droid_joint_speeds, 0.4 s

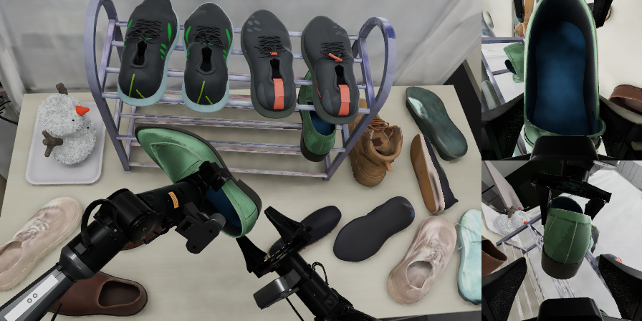R joints 46 59 -7 11 -57 -70, 219 -104 281, 76 64 15, 22 -46 86, 99. L joints -44 87 -81 -7 45 105, 284 -13 322, 45 -56 -69, -37 59 -72, 84. Camera -3 6 1046, 43 -10 -90, -5 -99 9

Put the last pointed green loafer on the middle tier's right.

[-0.08, 0.26, -0.16, -0.10, -0.08, 0.10, 0.00, 0.00, 0.00, 0.00, 0.00, 0.00, 0.00, 0.57]
